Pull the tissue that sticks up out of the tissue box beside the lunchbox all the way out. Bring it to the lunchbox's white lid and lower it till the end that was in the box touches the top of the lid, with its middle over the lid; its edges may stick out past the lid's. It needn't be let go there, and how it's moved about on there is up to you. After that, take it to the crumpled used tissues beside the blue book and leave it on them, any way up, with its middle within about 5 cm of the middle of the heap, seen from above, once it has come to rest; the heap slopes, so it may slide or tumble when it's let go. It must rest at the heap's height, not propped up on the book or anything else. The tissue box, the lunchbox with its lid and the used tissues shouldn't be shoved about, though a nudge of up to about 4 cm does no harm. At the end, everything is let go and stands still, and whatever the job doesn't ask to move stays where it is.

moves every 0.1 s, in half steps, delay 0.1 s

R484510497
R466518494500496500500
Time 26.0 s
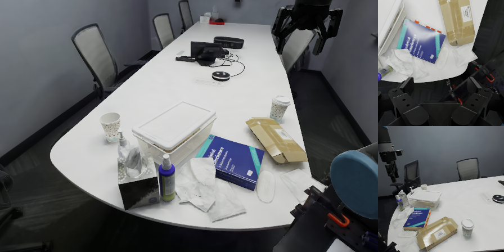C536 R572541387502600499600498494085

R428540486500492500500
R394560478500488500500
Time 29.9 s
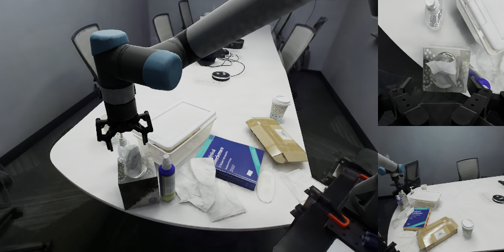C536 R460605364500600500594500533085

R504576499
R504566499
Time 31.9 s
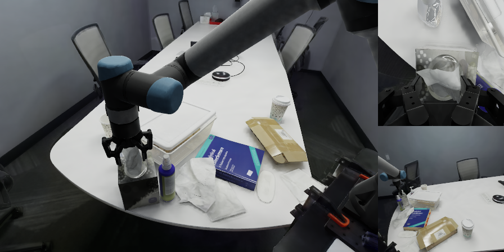C536 R461617364500600500595500532054

R500498500500500500460
R500498500500500500460
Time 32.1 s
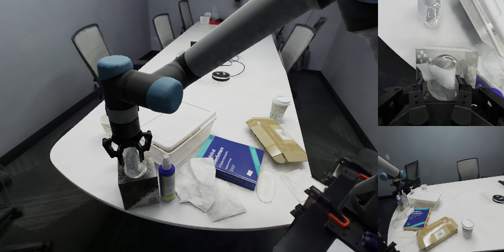C536 R461617364500600500595500532043

R500484500500500500460
R500470500500500500472
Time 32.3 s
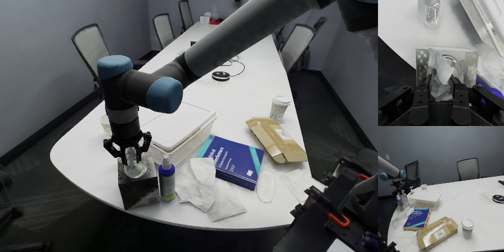C536 R461617364500600500595500532023

R500450500500500500483
R498432501500500500483
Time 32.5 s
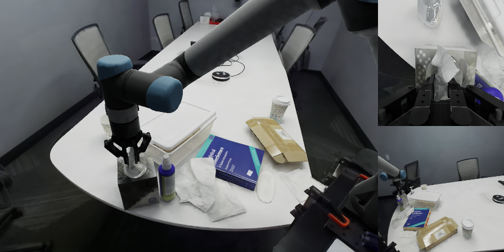C536 R461617364501600500595500532017

R498406501501500502483
R498386501
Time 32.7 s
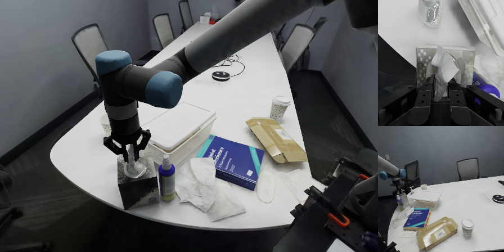C536 R461613364501600500595499532017

R498380501
R498382501
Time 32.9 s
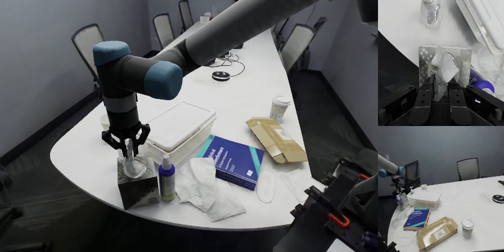C536 R461608364501600500595499532017

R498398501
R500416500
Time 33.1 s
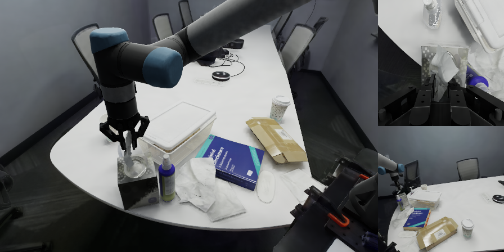C536 R461601364501600500595499532016

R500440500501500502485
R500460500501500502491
